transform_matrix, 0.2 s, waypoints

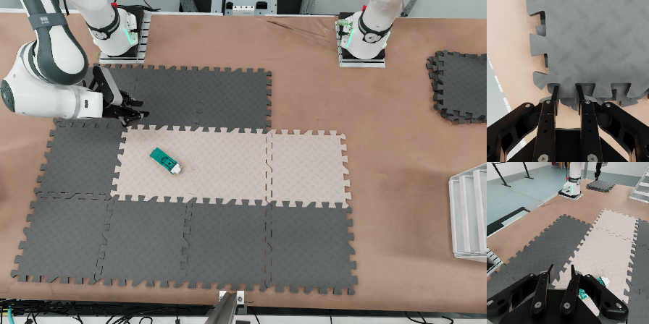R 416 -296 215, -34 55 -76, 86 52 -1, 42. L 73 1088 40, 12 -3 -99, -22 -98 0, 26. Camera 872 45 1041, -32 -2 -95, -2 100 -1
right matrix: -0.389 0.856 -0.340 0.416 0.654 0.516 0.553 -0.296 0.649 -0.008 -0.761 0.215; gripper: 0.042
left matrix: 0.969 -0.217 0.119 0.073 -0.215 -0.976 -0.027 1.088 0.122 0.000 -0.992 0.040; gripper: 0.026

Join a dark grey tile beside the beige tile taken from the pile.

right matrix: -0.390 0.856 -0.341 0.416 0.654 0.517 0.552 -0.296 0.649 -0.007 -0.761 0.215
left matrix: 0.969 -0.216 0.120 0.073 -0.215 -0.976 -0.026 1.088 0.123 -0.001 -0.992 0.040; gripper: 0.000
